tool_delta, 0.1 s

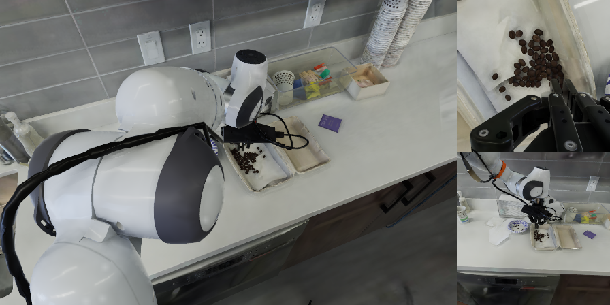R 39 743 574, -3 100 2, -100 -3 -1, 10. Camera 998, 0 80 60, 100 0 0

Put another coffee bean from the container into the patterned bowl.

R508530500503503502490
